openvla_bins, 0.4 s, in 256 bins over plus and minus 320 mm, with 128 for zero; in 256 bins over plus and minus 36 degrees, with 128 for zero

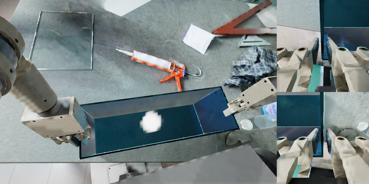R 319 69 455, -7 50 87, 98 -12 15, 15. L -165 140 375, -4 62 79, 98 -12 15, 15. Base. Head -14 69. Camera 631, 9 -37 -92

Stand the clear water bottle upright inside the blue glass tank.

131 121 110 126 128 128 208 128 120 116 127 127 128 209 128 128 128 128 128
